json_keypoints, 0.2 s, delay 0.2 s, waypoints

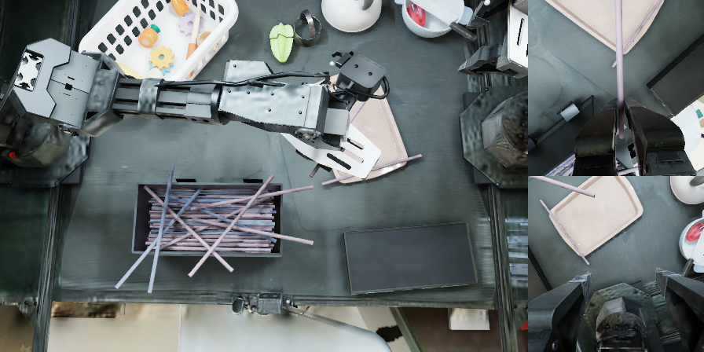R 54 -279 278, 10 34 -94, 96 -27 0, 62. L -84 -82 202, 6 -19 -98, -56 -82 13, 3. Camera -250 -8 838, 21 3 -98, 1 -100 -3
{"right": {"points": [42.6, -319.7, 390.8, 15.0, -268.0, 278.4, 93.7, -290.4, 278.5]}, "left": {"points": [-91.6, -58.9, 319.3, -90.5, -91.7, 203.3, -77.5, -72.6, 200.4]}}

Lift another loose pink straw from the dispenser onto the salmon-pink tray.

{"right": {"points": [42.7, -318.9, 390.6, 15.1, -267.3, 278.2, 93.8, -289.8, 278.3]}, "left": {"points": [-67.7, -91.4, 240.0, -71.6, -118.1, 122.6, -55.9, -105.9, 121.0]}}
